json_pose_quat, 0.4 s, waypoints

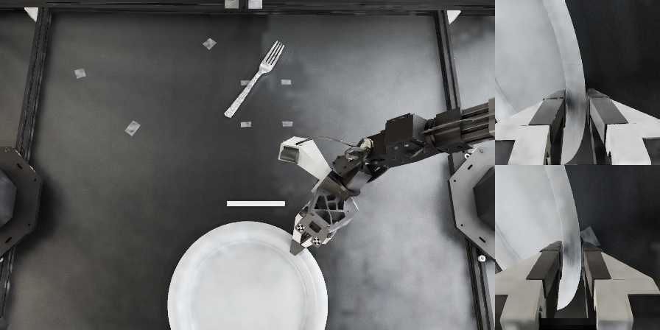R -75 -85 40, -56 48 -67, 50 -45 -74, 14. L -266 59 36, 65 -38 -66, -56 34 -75, 14. Camera -165 9 796, 29 -1 -96, 0 -100 1
{"right": {"position": [-0.075, -0.085, 0.040], "rotation": [0.367, -0.834, -0.376, 0.170], "gripper": 0.014}, "left": {"position": [-0.266, 0.059, 0.036], "rotation": [0.210, -0.447, 0.793, -0.357], "gripper": 0.014}}

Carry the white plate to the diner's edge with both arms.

{"right": {"position": [-0.079, -0.089, 0.023], "rotation": [0.362, -0.835, -0.373, 0.179], "gripper": 0.000}, "left": {"position": [-0.271, 0.057, 0.025], "rotation": [0.198, -0.451, 0.793, -0.358], "gripper": 0.000}}
